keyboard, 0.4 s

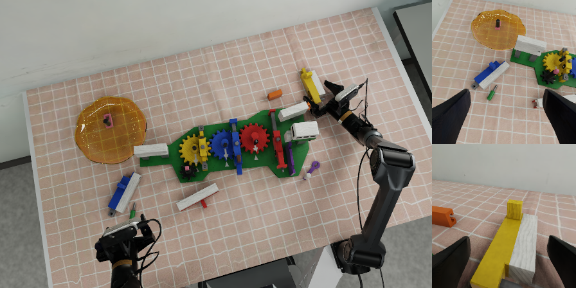R 363 1154 503, -59 22 78, 80 -1 60, 92. L -232 929 24, -18 70 69, 93 -10 34, 89. Camera 1180, 0 97 26, 100 0 0

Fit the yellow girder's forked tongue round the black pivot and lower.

R> a3 f1 w3 x1
